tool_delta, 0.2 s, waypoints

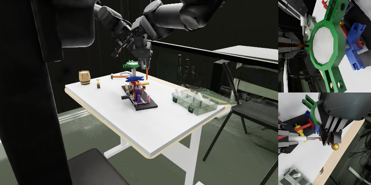R 26 225 866, 12 89 44, 98 -4 -19, 14. L 43 212 955, 71 69 -16, 21 1 98, 8. Camera 402, 0 40 92, 100 0 0

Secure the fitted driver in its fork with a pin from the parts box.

R501491504502502502486 L500500500500500500492
